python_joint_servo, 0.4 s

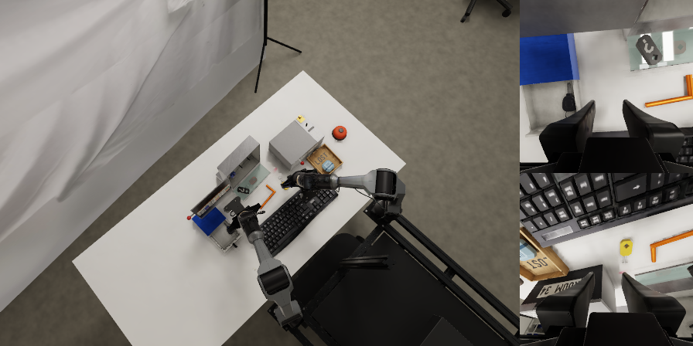R joints 27 111 -74 -24 47 -110, 365 -105 90, 37 -10 -92, 32 95 2, 41. L joints -20 111 -73 4 41 -18, 398 174 67, 25 -4 -97, -7 -100 2, 42. Camera 189 252 1434, 21 -19 -96, -68 -73 -1
right.servo_j([0.476, 1.936, -1.287, -0.411, 0.824, -1.915])
right.gripper.move(0.041)
left.servo_j([-0.353, 1.941, -1.268, 0.078, 0.721, -0.318])
left.gripper.move(0.042)

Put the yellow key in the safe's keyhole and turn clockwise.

right.servo_j([0.520, 2.027, -1.374, -0.388, 0.828, -1.974])
left.servo_j([-0.217, 1.929, -1.237, 0.018, 0.701, -0.163])
left.gripper.move(0.043)
